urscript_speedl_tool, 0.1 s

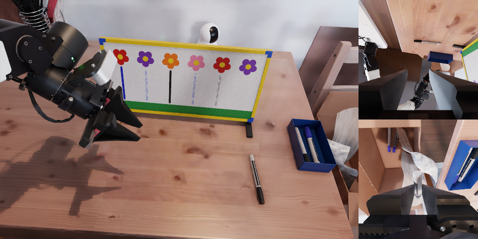R 529 481 354, -11 92 37, -99 -13 5, 12. L -74 369 286, 76 65 -9, 1 13 99, 33. Camera 586, 2 76 65, 100 -3 0

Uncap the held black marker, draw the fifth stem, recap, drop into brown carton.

speedl(in_tool([-0.027, -0.136, 0.067, 0.25, 0.06, 0.31]), a=5) # right
rq_move(255) # right
speedl(in_tool([0.000, 0.000, 0.000, 0.00, 0.00, 0.00]), a=5) # left
rq_move(156) # left
